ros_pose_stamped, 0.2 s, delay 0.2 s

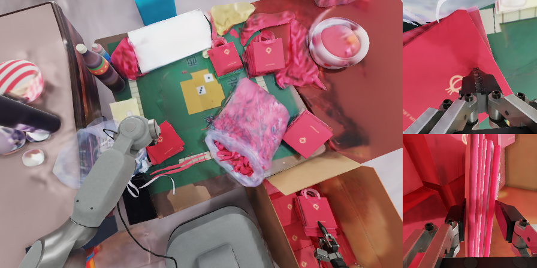R -65 -525 -78, 73 -24 -64, 61 -20 77, 36. L 585 53 75, 18 -2 -98, 97 -14 18, 0. Camera 365 -84 859, 19 -7 -98, -34 -94 0
right_pose: {position: {x: -0.0651, y: -0.5246, z: -0.0778}, orientation: {x: 0.733, y: 0.532, z: 0.248, w: 0.343}}
right_gripper: {position: 0.0358}
left_pose: {position: {x: 0.5845, y: 0.0531, z: 0.0748}, orientation: {x: 0.753, y: 0.652, z: 0.063, w: 0.068}}
left_gripper: {position: 0.0000}

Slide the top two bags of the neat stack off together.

right_pose: {position: {x: -0.0801, y: -0.5197, z: -0.0987}, orientation: {x: 0.735, y: 0.533, z: 0.247, w: 0.339}}
right_gripper: {position: 0.0605}
left_pose: {position: {x: 0.6252, y: 0.0585, z: 0.0754}, orientation: {x: 0.753, y: 0.651, z: 0.065, w: 0.070}}
